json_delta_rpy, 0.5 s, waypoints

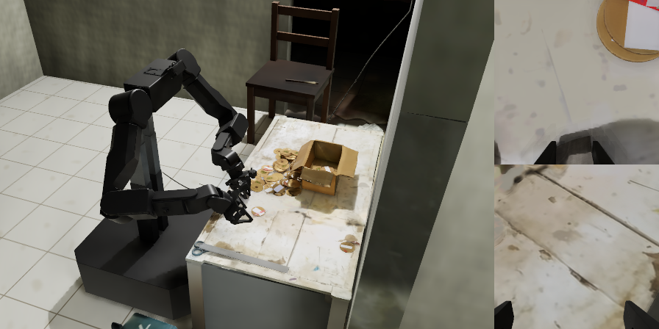R 480 -289 141, 60 47 -65, 61 -79 0, 67. L 390 -38 14, 50 -15 -85, -29 -96 0, 22. Camera 899 -1472 1210, -27 78 -56, 94 33 0

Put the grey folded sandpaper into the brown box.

{"right": {"position": {"x": 0.0, "y": 0.0, "z": -0.1}, "rotation": {"roll": 0.0, "pitch": -0.1, "yaw": 0.0}, "grip": 0.68}, "left": {"position": {"x": 12.8, "y": 16.5, "z": 70.6}, "rotation": {"roll": 0.5, "pitch": 0.8, "yaw": -1.1}, "grip": 0.18}}
